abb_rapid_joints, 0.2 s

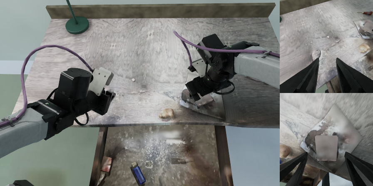R joints 26 120 90 -49 0 -1, 392 -153 52, 16 8 -98, 46 -89 0, 88. L joints -27 81 40 -2 0 0, 339 182 117, 66 -32 -68, -44 -90 -1, 41. Camera 19 29 672, 50 7 -86, 5 -100 -5
T_ROB_R: MoveAbsJ [26.5,120.5,90.1,-49.5,-0.2,-0.6], vmax, fine, tool0;
T_ROB_R: g_MoveTo 88.4;
T_ROB_L: MoveAbsJ [-26.5,80.6,39.9,-2.4,-0.4,0.0], vmax, fine, tool0;
T_ROB_L: g_MoveTo 40.9;

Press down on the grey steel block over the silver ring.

T_ROB_R: MoveAbsJ [26.5,120.3,89.2,-47.7,0.1,-0.6], vmax, fine, tool0;
T_ROB_R: g_MoveTo 89.3;
T_ROB_L: g_MoveTo 41.3;
